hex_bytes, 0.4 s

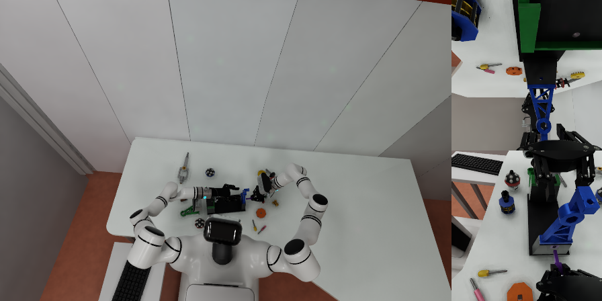R 181 1354 513, -50 86 -6, -11 0 99, 11. L 89 1265 503, 96 26 11, -11 0 99, 36. Camera 1423, 2 86 51, 100 -3 0

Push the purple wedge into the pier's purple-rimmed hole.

800800800800800800FFF7FB7FB7F1800800800663
